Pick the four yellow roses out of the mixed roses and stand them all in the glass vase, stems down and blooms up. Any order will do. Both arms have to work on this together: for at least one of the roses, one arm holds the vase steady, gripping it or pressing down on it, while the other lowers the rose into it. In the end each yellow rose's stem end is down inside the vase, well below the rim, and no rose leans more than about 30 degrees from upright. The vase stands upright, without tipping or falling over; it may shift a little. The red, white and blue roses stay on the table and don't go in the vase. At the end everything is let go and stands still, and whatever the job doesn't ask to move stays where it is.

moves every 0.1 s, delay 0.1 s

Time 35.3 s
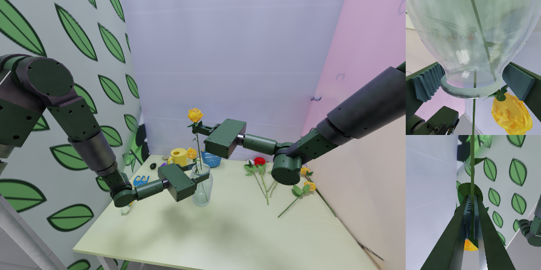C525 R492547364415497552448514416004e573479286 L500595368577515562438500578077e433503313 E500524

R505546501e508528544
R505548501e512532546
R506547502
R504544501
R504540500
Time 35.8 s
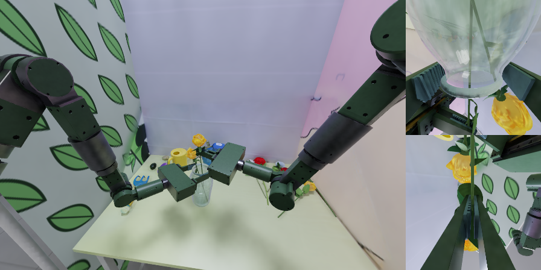C525 R495572365415498552448514416004e574494306 L500595368577515562438500578077e433503313 E500524

R503530500e512528527
R502523500e516522522
R502514501
R501509500
R501503500500500500531
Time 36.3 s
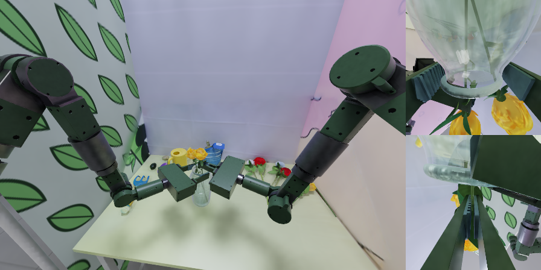C525 R496585365415498552448513416004e577505317 L500595368577515562438500578077e433503313 E500524

R501501500500500500531e506502503
R500500500500499500517e506502503
hold
hold
hold
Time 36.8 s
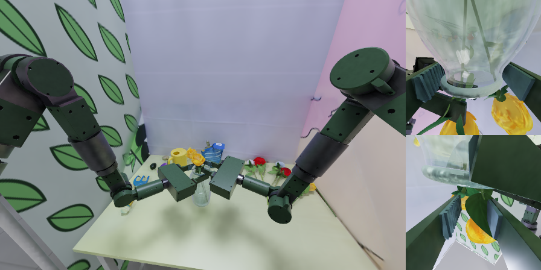C525 R496585365414498551449513415034e578506318 L500595368577515562438500578077e433503313 E500524

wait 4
R504500498
R508500495
R516500491
R523500487
R532501488496504500500
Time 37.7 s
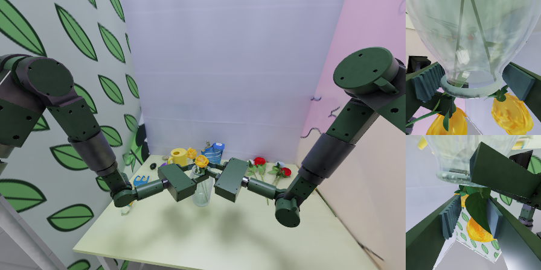C525 R501585362414498551449513415034e581505317 L500595368577515562438500578077e433503313 E500524

R537503490492508500500
R542505497487513499500
R546507502482517499500
R547506505480519499506
R548507507478520499506
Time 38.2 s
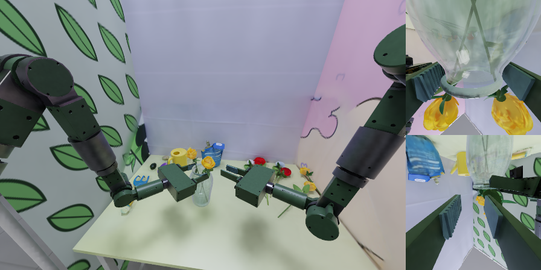C525 R524589359428514568431494428036e590496311 L500595368577515562438500578077e433503313 E500524

R549506507478521499500
R548506506478521499500e500464455
R548506506478520499500e497466453
R549507506479520499500
R547508506479521499505
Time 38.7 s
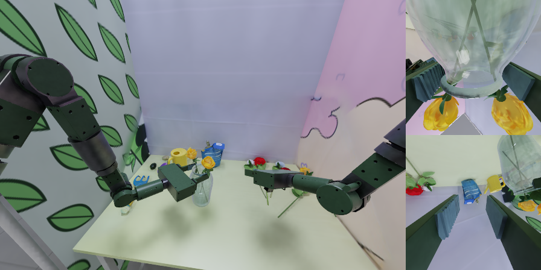C525 R551594362458548577409472469040e593478290 L500595368577515562438500578077e433503313 E500524

R546510505478521500505
R545511505479521501500
R545515505478521501500
R544516505478521502500
R543517505479522502500
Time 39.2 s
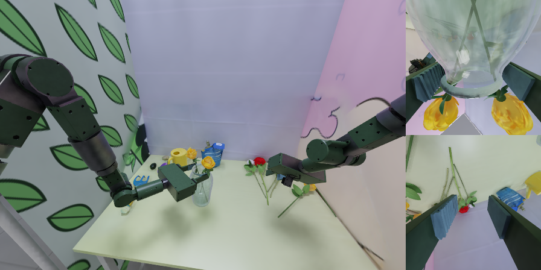C525 R576601365486578561408468521045e585473278 L500595368577515562438500578077e433503313 E500524

R543518504479522501500
R544518504478521501500
R543518503478521502500
R543519503478521502500
R538518502480519502500
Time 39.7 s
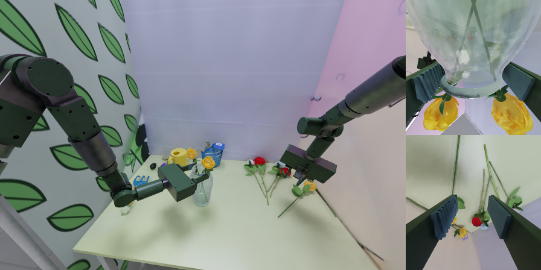C525 R600610367502597526428483567045e577481292 L500595368577515562438500578077e433503313 E500524

R534516502483517501500
R524511502488511501500
R514507500493506501500e515512515
R507503499497503500500e510504506
R502501500
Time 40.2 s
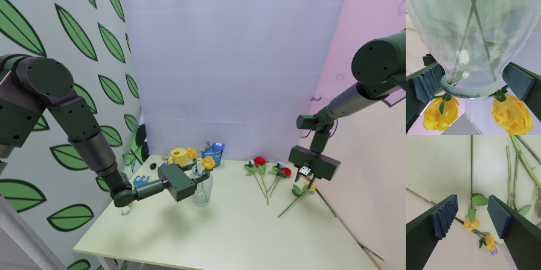C525 R613616368503600502446500584045e583492307 L500595368577515562438500578077e433503313 E500524

hold
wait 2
R502504501
R504507503
R508515505499500500489
R512522506499500500489
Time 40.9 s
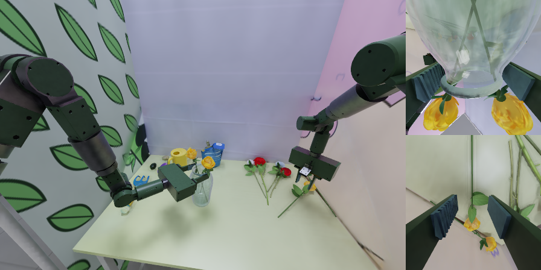C525 R614618369503600502446500584041e584493309 L500595368577515562438500578077e433503313 E500524

R513525506500500501489
R512525506500500501492
R509523504500500500495
R506521503
R504518502
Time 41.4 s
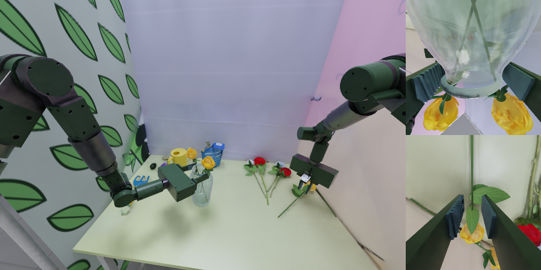C525 R620630372503600502446500584026e590501316 L500595368577515562438500578077e433503313 E500524

R503516501
R502511501
R502507501
R501504500500500500475
R500501500500500500475
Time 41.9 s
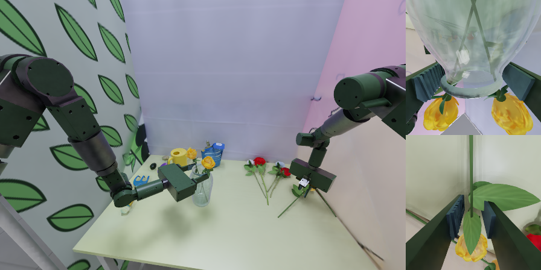C525 R621637373503600502446500584017e591505319 L500595368577515562438500578077e433503313 E500524

R500500500500500500492
hold
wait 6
R500494500501500498497
R500489501502500496497
R500478501505500492497
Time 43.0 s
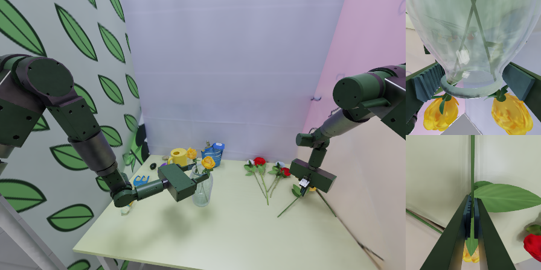C525 R621636373504600502446500584004e589504318 L500595368577515562438500578077e433503313 E500524

R501467501508500488497
R494459502512497487497
R488455502515494488497
R476452502518490492497
R466451502520485495497
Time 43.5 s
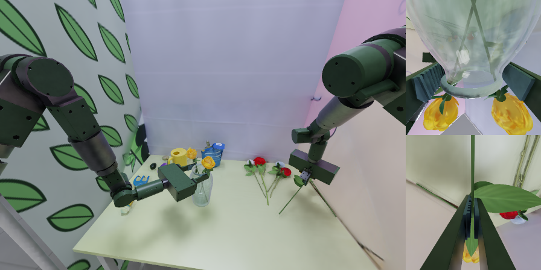C525 R618617373523594524441494580004e569492303 L500595368577515562438500578077e433503313 E500524

R460451501521483498497e494462442
R457451500522481500497e507464443
R455451500522480500497
R456451500522481500497
R456451499522481500497
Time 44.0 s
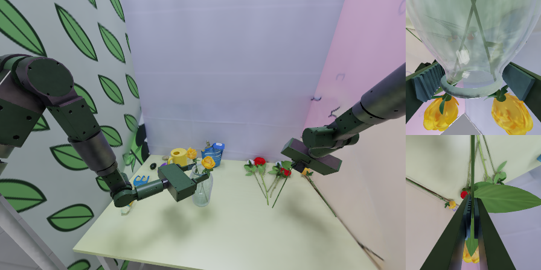C525 R596591374510575565417470548004e568474275 L500595368577515562438500578077e433503313 E500524

R456451499522481501497
R455451499522480500497
R456452499522481500497
R456452498522481501497
R456453497521480500497
